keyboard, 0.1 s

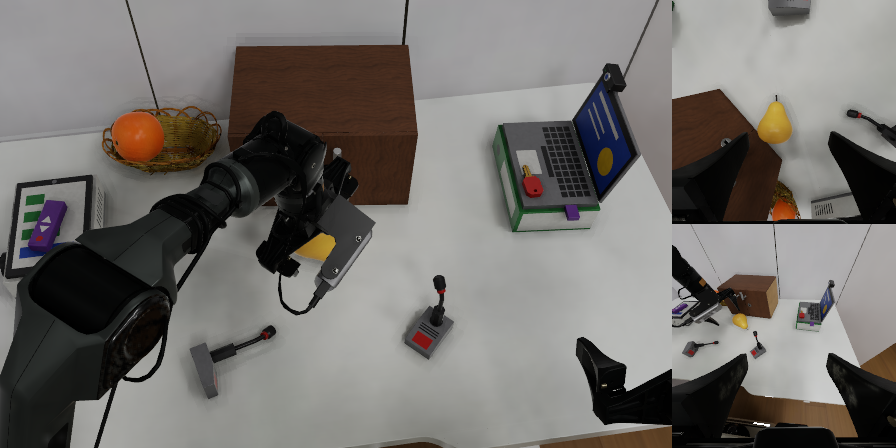R 286 606 280, -22 49 84, 97 3 23, 100. L -28 755 495, 9 98 18, -57 20 -80, 100. Camera 869, 0 83 56, 100 0 0

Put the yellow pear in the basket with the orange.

L> d7 f12 s1 e2 j1
